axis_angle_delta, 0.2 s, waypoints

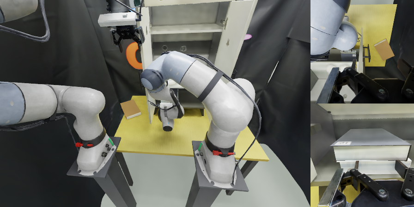R 565 -82 155, 100 -4 -9, -4 -100 -1, 80. L 245 113 708, 24 0 -97, 0 100 -1, 88. Camera -382 -82 862, 80 12 -59, 11 -99 -6

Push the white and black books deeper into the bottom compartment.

right position: 1.6 0.5 -0.8; rotation: -0.21 -0.02 0.98 2.1
left position: 0.0 0.0 0.0; gripper: 8.8
